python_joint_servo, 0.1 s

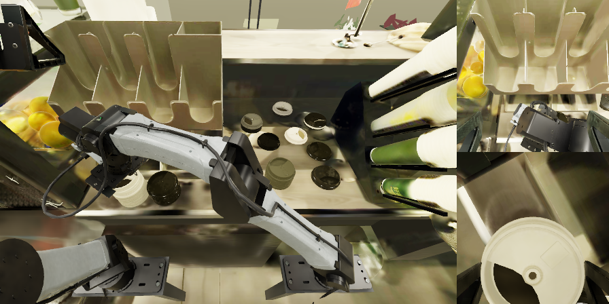R joints 68 146 147 -66 2 5, 222 289 101, 19 36 -91, 89 -46 0, 91. L joints 28 69 120 -93 21 18, 206 290 435, 78 1 -62, 1 -100 0, 98. Camera -74 -3 548, 66 -2 -75, -1 -100 1
right.servo_j([1.191, 2.550, 2.560, -1.160, 0.035, 0.091])
right.gripper.move(0.091)
left.servo_j([0.487, 1.199, 2.097, -1.627, 0.369, 0.306])
left.gripper.move(0.098)

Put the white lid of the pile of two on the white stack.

right.servo_j([1.190, 2.538, 2.510, -1.125, 0.039, 0.097])
right.gripper.move(0.080)
left.servo_j([0.495, 1.194, 2.097, -1.616, 0.385, 0.315])
